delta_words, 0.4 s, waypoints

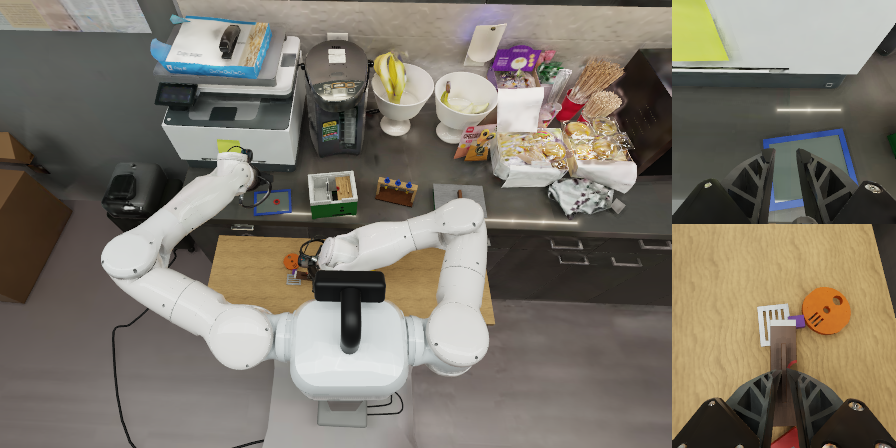R -94 1131 445, -39 91 14, 15 -9 99, 2. L -267 974 706, 2 85 53, 100 0 -4, 17. Camera 1101, -1 87 49, 100 1 0

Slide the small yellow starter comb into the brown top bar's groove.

R right 26 up 36 away 14 tipaway 2 cw 2 tipleft 1 close 2 L right 29 down 14 near 30 tipnear 4 ccw 2 tipright 1 open 9
